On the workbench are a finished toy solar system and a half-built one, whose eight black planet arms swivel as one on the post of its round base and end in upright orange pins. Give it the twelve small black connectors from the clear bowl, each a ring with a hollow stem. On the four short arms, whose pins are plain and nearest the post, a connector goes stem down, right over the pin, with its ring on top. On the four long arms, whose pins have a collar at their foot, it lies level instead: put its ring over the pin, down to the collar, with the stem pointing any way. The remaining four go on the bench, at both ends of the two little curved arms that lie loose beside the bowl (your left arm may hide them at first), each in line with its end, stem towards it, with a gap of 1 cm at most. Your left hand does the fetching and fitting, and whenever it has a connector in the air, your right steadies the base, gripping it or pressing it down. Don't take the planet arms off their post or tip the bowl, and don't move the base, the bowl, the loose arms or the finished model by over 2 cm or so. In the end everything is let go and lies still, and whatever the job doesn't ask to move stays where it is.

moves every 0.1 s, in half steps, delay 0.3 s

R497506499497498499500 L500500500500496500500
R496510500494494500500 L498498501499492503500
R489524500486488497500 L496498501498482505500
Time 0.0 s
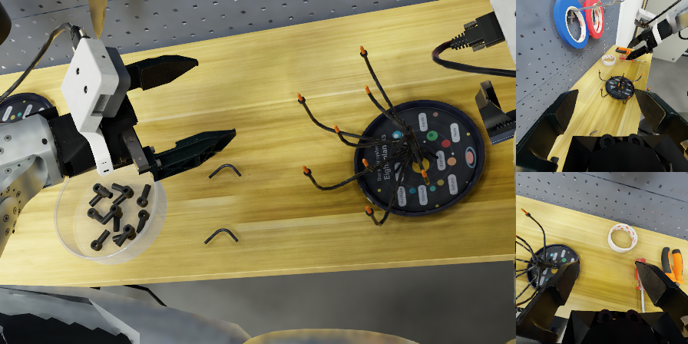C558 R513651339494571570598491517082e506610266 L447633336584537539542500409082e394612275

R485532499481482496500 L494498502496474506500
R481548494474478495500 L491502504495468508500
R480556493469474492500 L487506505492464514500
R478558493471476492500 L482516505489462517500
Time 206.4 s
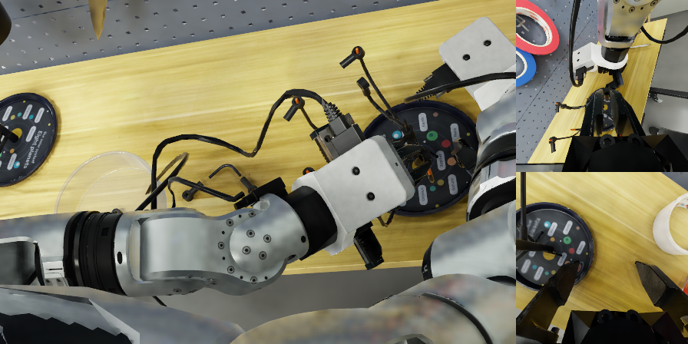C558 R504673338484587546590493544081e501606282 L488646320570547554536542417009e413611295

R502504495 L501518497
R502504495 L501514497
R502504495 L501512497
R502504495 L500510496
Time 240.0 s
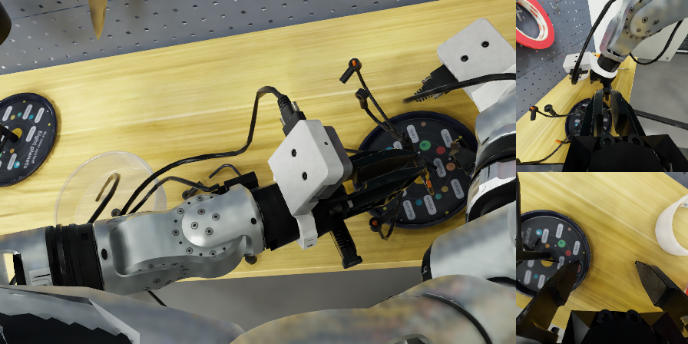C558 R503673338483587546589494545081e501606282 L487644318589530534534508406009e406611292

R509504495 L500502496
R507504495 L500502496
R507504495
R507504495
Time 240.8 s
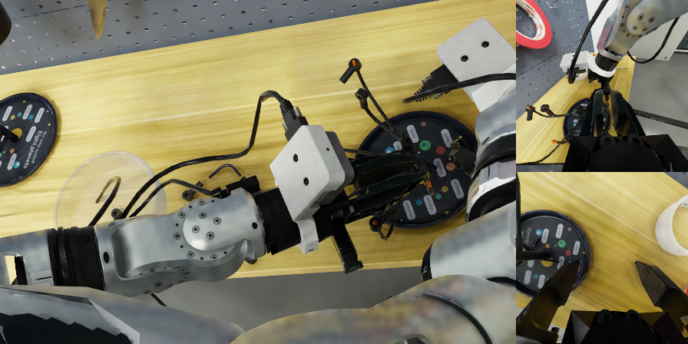C558 R503673338483587546589494545081e501606282 L487645317589530533532508406009e406612292

R509504495 L502500499
R507504495 L502502499
R507504495 L504502499
R507504495
R507504495
R507504495
R507504495
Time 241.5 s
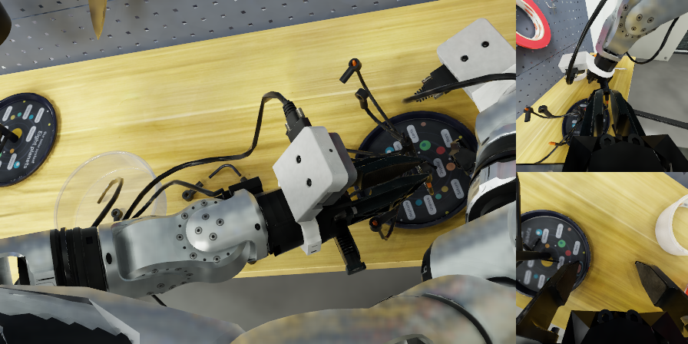C558 R503673338483587546589494545081e501606282 L488645317590529533532508406009e407612291

R509504495
R507504495
R507504495
R509504495
R509504495
R507504495
R507504495
R509504495
R509504495
R507504495
R507504495 L500502500
R507504495
R507504495 L500504500
R507504495 L500504500
R507504495 L500504500
R507504495 L499506498
R507504495 L499506498
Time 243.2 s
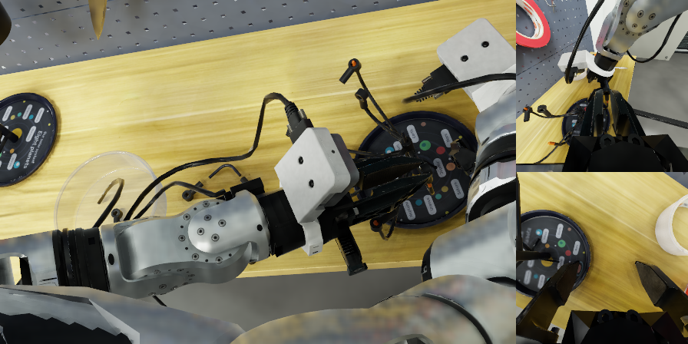C558 R503673338483587546589494545081e501606282 L488645317589530534533508406009e407612291

R509504495 L497510499
R507504495 L497512499
R507504495 L497514499
R509504495 L499516498
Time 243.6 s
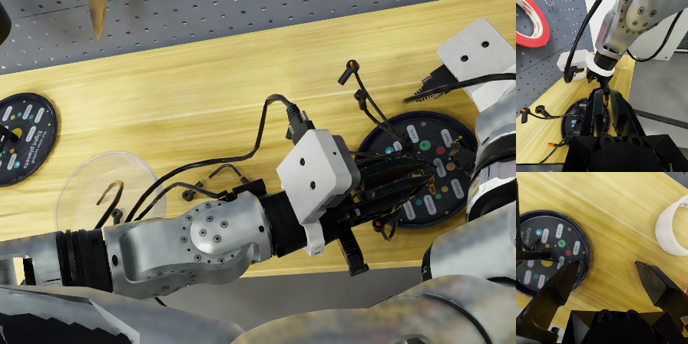C558 R503673338483587546589494545081e501606282 L488646317589530533532509406009e408612291

R509504495 L499512498
R507504495 L498512501
R507504495 L496514500
R509504495 L496512500
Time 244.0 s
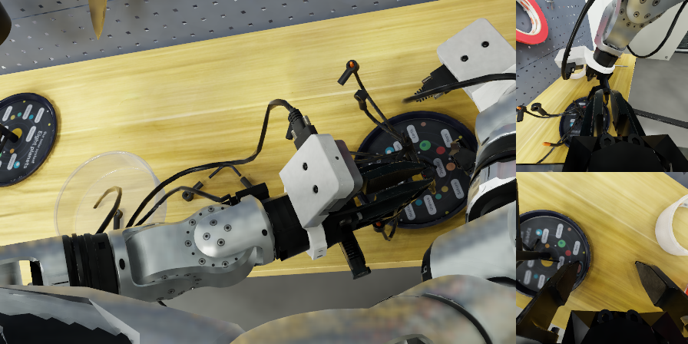C558 R503673338483587546589494545081e501606282 L488648317590529533532508406009e409613291

R507504495 L494512500
R507504495 L494512500
R509504495 L494512500
R509504495 L494512500
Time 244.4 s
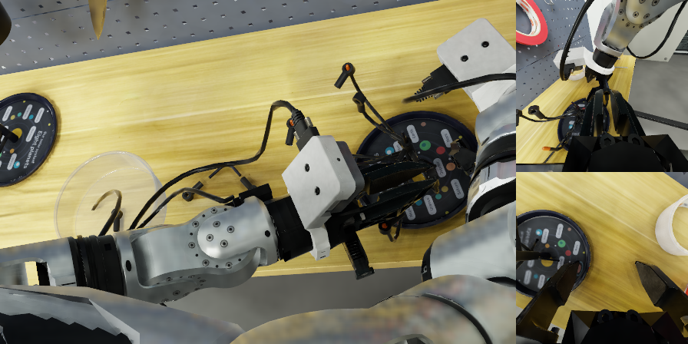C558 R503673338483587546589494545081e501606282 L489648317590528533532508406009e410613290

R507504495 L500500500500500500500
R507504495
R509504495
R509504495
R507504495 L500500500500500500514
R507504495 L500500500500500500509
R507504495
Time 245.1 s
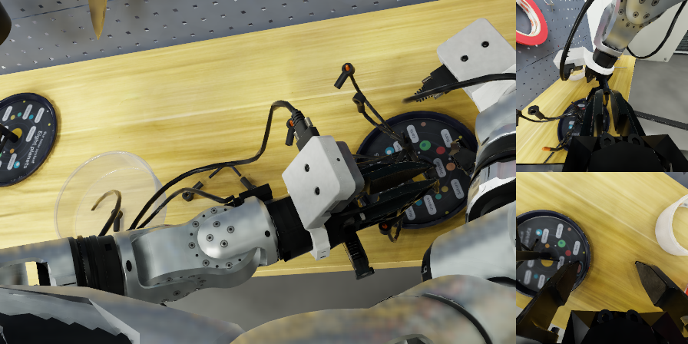C558 R503673338483587546589494545081e501606282 L489648317590527533532508406009e410613290

R507504495 L504492500
R509504495 L503492501
R507504495 L503492501
R507504495 L503494501
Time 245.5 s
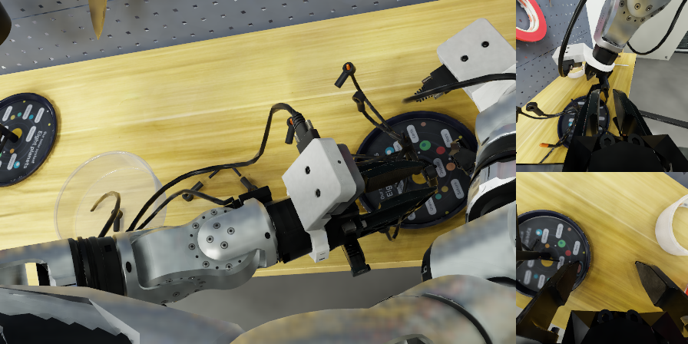C558 R503673338483587546589494545081e501606282 L488649317590529533532508406018e410613290

R507504495 L503492501
R507504495 L503490501
R507504495 L498482501
R509504495 L493476503
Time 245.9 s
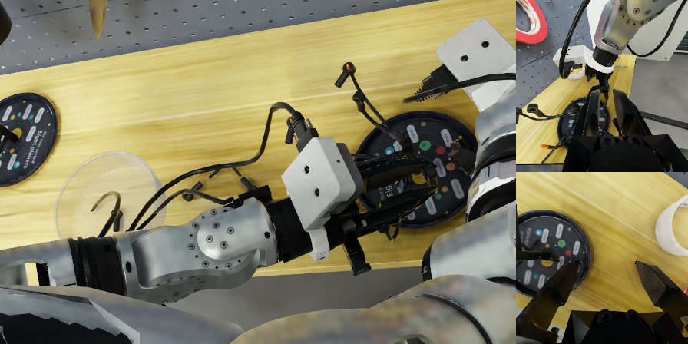C558 R503673338483587546589494545081e501606282 L488648317590528533532508406018e409613290

R509504495 L474476504497504503500
R507504495 L455480504494510507500
R507504495 L438488504493514511500
R509504495 L429496505492516512500
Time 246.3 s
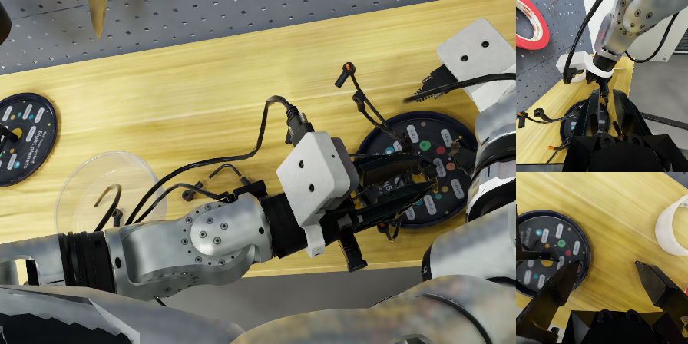C558 R503673338483587546589494545081e501606282 L487645317590528532531509405018e405611292

R509504495 L431500505490514512500
R507504495 L431502505489514515500
R507504495 L429504505490514519500
R507504495 L430508507491514521500
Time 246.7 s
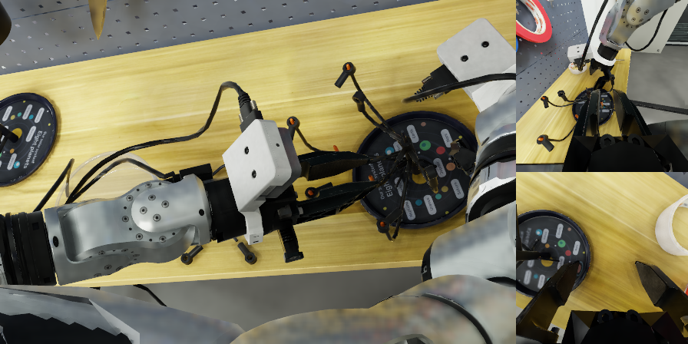C558 R503673338483587546589494545081e501606282 L474645318590538523522508403018e396606294

R507504495 L428510508488512526500
R507504495 L421514511488512530500
R507504495 L437512509488508526500
R507504495 L434516508487508528500
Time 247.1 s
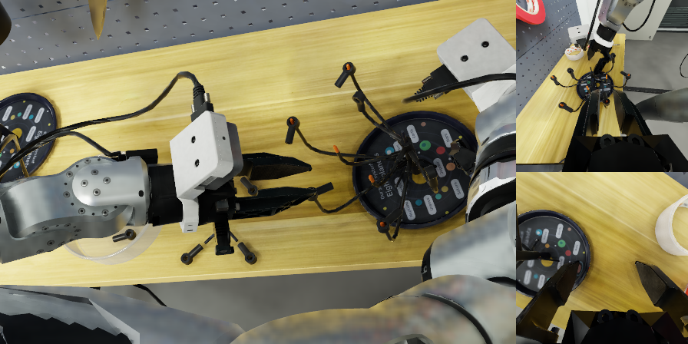C558 R503673338483587546589494545081e501606282 L462646319587548514513505401018e389599295

R509504495 L428518508486508535500
R507504495 L417522512486508542500
R507504495 L420522509484508542500e492476507
R509504495 L422522508483504545500
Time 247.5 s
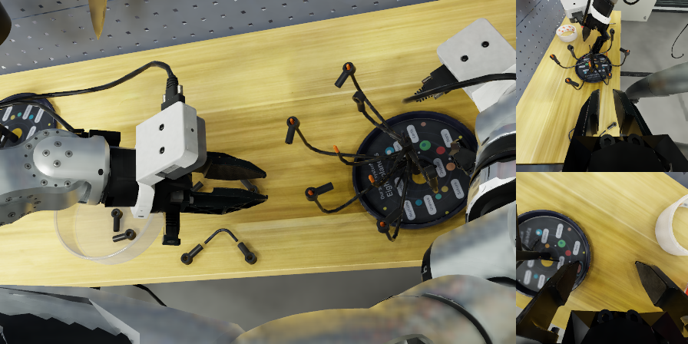C558 R503673338483587546589494545081e501606282 L449648321576565503503500400018e386593297

R509504495 L418522516486502548500
R507504495 L424518518488502547500
R507504495 L423524512486502548500
R507504495 L423524510484500549500
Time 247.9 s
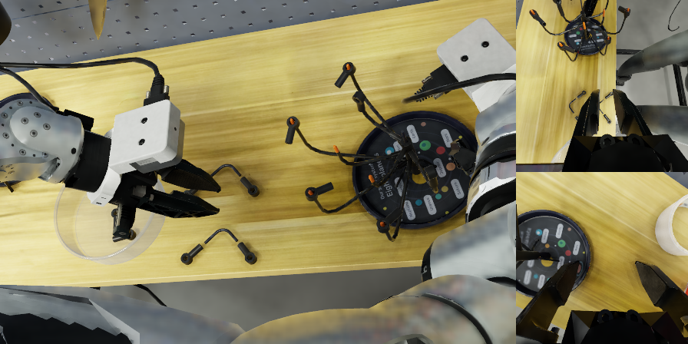C558 R503673338483587546589494545081e501606282 L437651321557581491498491400018e385588300

R507504495 L427522511484498549500
R507504495 L427520511486496548500
R509504495 L427520511486496548500
R509504495 L427518511487494550500
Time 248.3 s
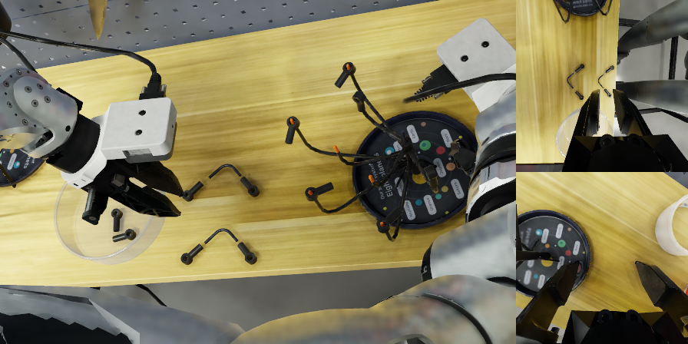C558 R503673338483587546589494545081e501606282 L427655322533593482497481402018e388586303

R507504495 L432516513487494550500
R507504495 L432514513488494547500
R509504495 L437512513492492541500
R507504495 L449508511494494534500
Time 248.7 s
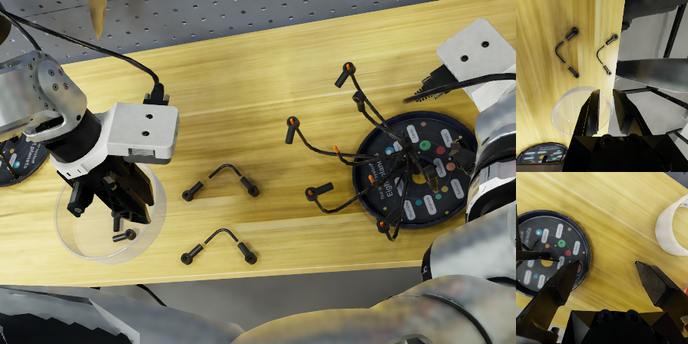C558 R503673338483587546589494545081e501606282 L418658323511596474501474404018e393587307

R507504495 L455506511498494529500
R509504495 L462506512500494523500
R509504495 L466506513501494521500
R507504495 L473504513502494516500
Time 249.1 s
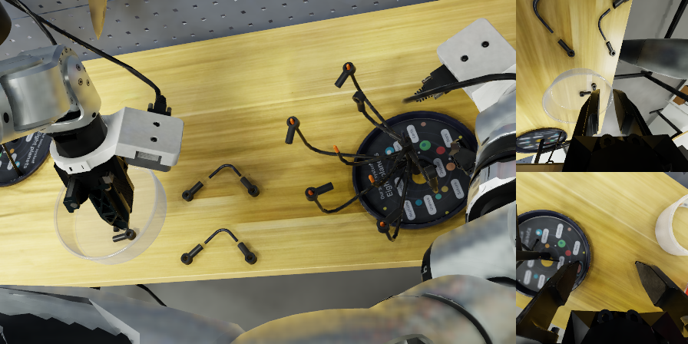C558 R503673338483587546589494545081e501606282 L411661323489594467508468406018e399589310

R507504495 L475504512503494514500
R507504495 L476506511507496512500
R507504495 L482506509505498509500
R509504495 L484504508507498506500
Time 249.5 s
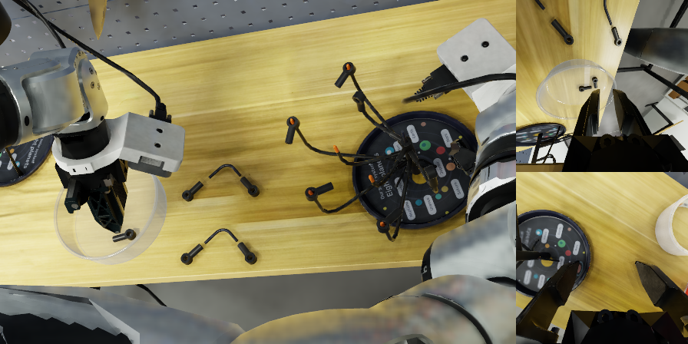C558 R503673338483587546589494545081e501606282 L408662324482592466511468406018e402590310

R507504495 L488502509504496505500
R507504495 L488500507504496505500
R507504495 L488498507504496505500
R507504495 L488496507504496505500
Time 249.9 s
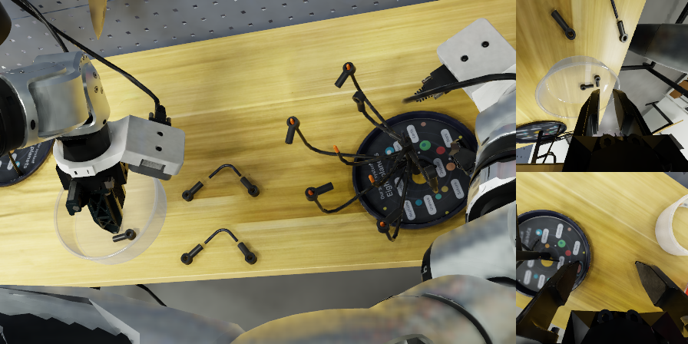C558 R503673338483587546589494545081e501606282 L407663324480593468511470405018e402591310

R507504495 L486496508504496505500
R507504495 L489498506
R507504495 L493498505
R507504495 L495498504
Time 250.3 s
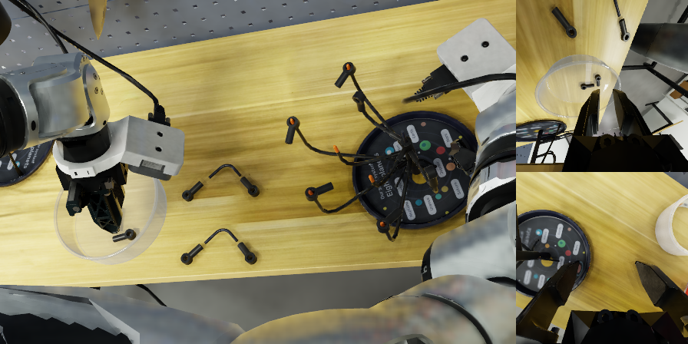C558 R503673338483587546589494545081e501606282 L406663324479593469512471405018e402591310

R507504495
R507504495
R507504495
R507504495 L501504502503496501495
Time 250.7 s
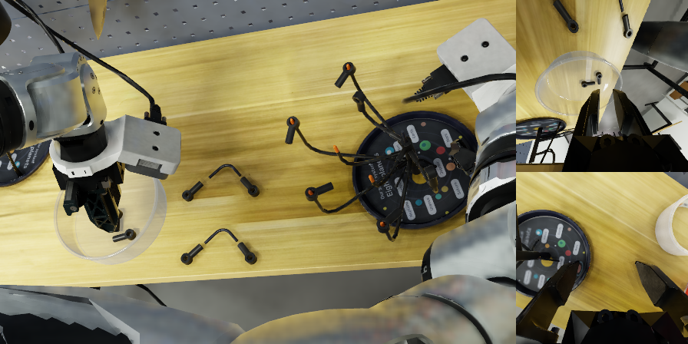C558 R503673338483587546589494545081e501606282 L406663324478593469513472405018e402591310

R507504495 L501506502504492505495
R507504495 L501516502508482510500
R507504495 L503522501511476513500
R507504495 L500528500511474513500
R507504495 L498530501511478511500
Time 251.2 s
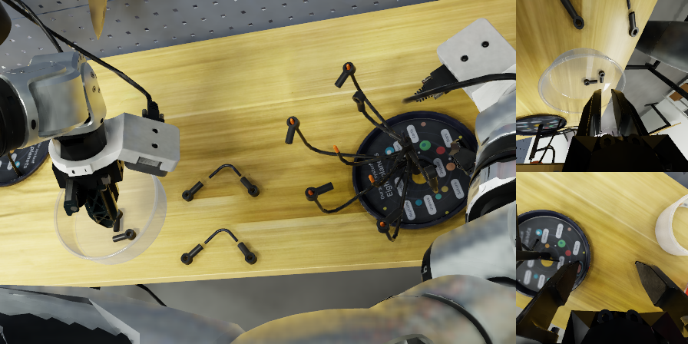C558 R503673338483587546589494545081e501606282 L405664326476593472518475405014e404592310

R507504495 L499526498505486507500
R509504495 L500518496501492504500
R507504495 L500510496
R507504495 L503506492
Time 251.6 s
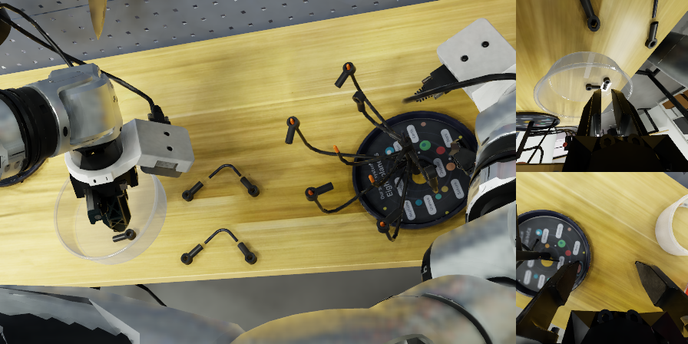C558 R503673338483587546589494545081e501606282 L405669326473593474531483406014e408596309

R507504495 L506504493
R507504495 L507504491
R507504495 L505508492
R509504495 L505512492
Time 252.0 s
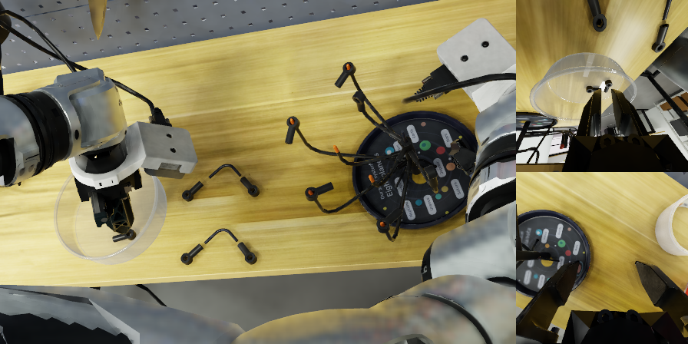C558 R503673338483587546589494545081e501606282 L405670326472593475532484407014e410597308

R507504495 L503514492
R507504495 L502514495
R507504495 L502512495
R507504495 L500510496
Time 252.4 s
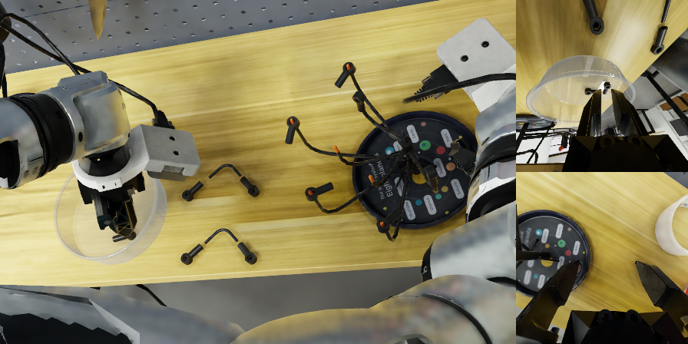C558 R503673338483587546589494545081e501606282 L406671325472593474532484407014e411598308

R507504495 L502506495
R507504495 L502506495
R507504495 L502506495
R507504495 L502506495
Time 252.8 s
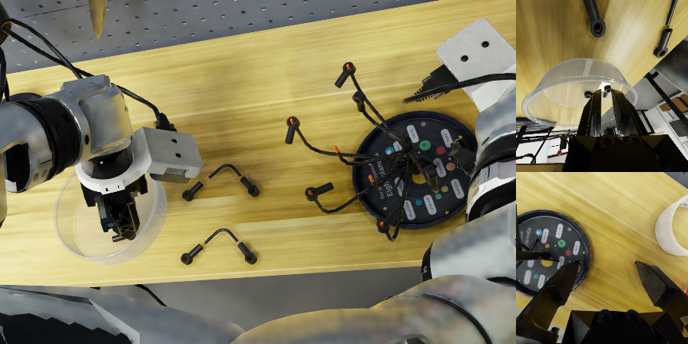C558 R503673338483587546589494545081e501606282 L406672325473593474533484407014e412599308

R507504495 L502506495499502498492
R509504495 L502504495499502498492
R507504495 L501506497
R507504495 L499504498
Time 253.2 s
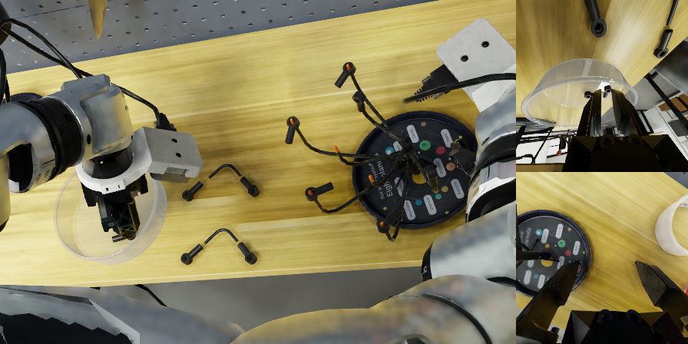C558 R503673338483587546589494545082e501606282 L406672325473592473534483407009e412599308

R507504495 L500504500
R507504495 L499502498
R507504495 L499498498
R507504495 L501484497
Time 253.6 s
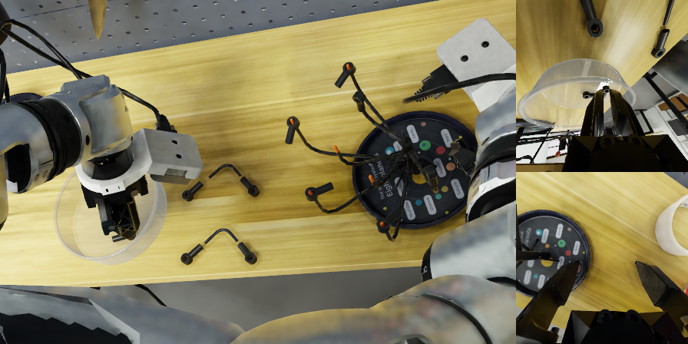C558 R503673338483587546589494545082e501606282 L406672325473592473533483407009e411599308

R507504495 L499470498
R507504495 L507460495
R507504495 L510456498
R507504495 L511464496
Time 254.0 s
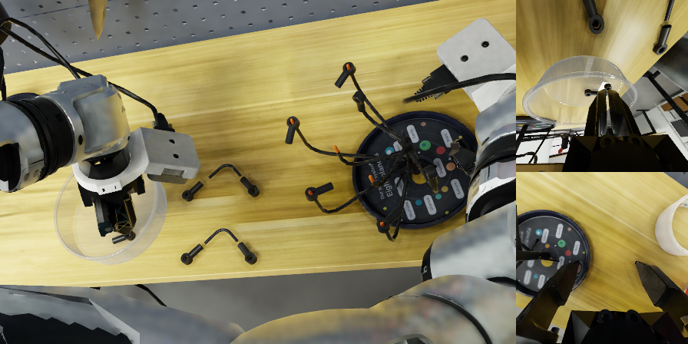C558 R503673338483587546589494545082e501606282 L405670325472593475532484407003e409597308

R507504495 L500500500500500500500
R507504495 L500500500
R507504495 L497498503
R507504495 L496492501
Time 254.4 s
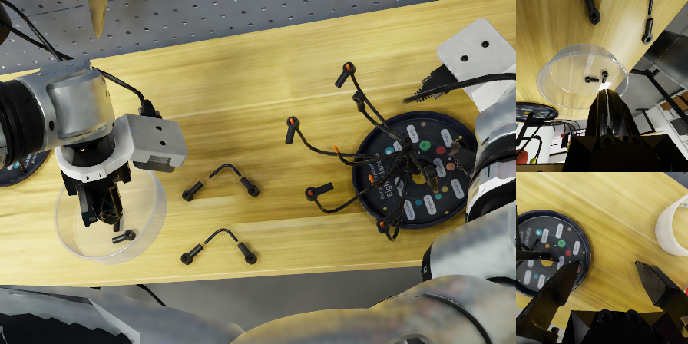C558 R503673338483587546589494545082e501606282 L405665325472593475531484406002e405593310

R507504495 L503496501
R509504495 L501496502
R507504495 L501496502
R507504495 L501502504500496496518
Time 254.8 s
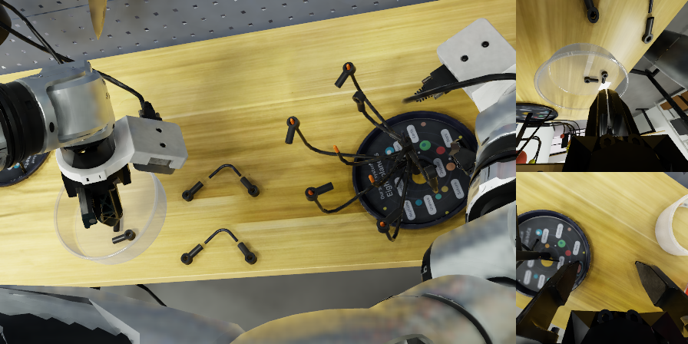C558 R503673338483587546589494545082e501606282 L405665325472593475532484406002e405593310

R509504495 L503508503501492491518
R507504495 L505520502503488486510
R507504495 L506530500504486483500
R507504495 L504528500504490488500
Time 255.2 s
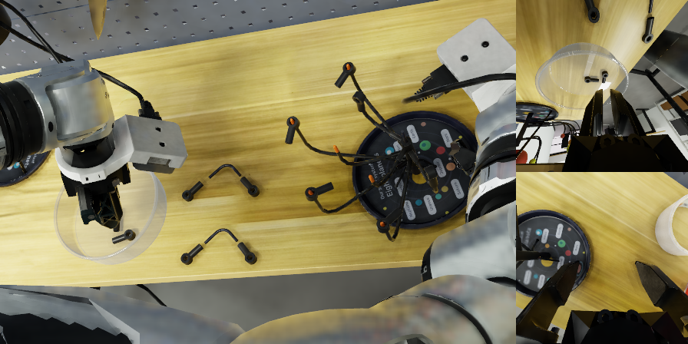C558 R503673338483587546589494545082e501606282 L405665326473593475532484407019e404594309

R507504495 L508522499502494493500
R507504495 L507514497
R509504495 L505506496
R507504495 L503502497
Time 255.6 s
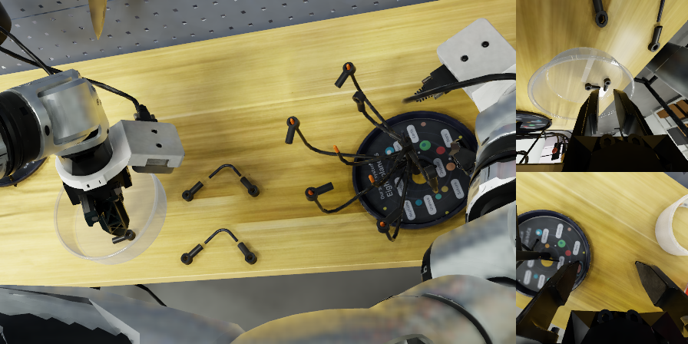C558 R503673338483587546589494545082e501606282 L405669326481595476536484408020e404596308

R507504495 L506502493
R509504495 L504506494
R507504495 L504508494
R509504495 L502512495
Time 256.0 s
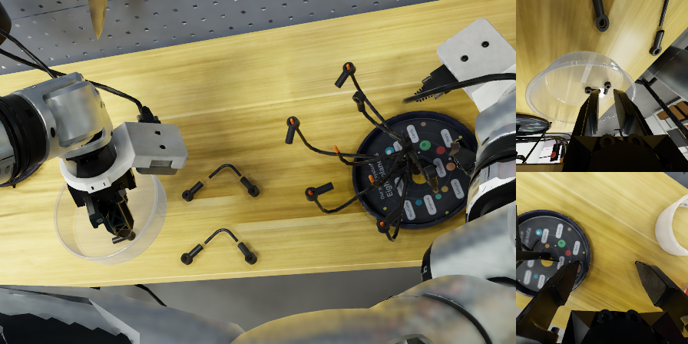C558 R503673338483587546589494545082e501606282 L405670326481595476537485408020e405596308

R507504495 L503514497
R507504495 L501512497
R507504495 L500508500
R507504495 L499504498
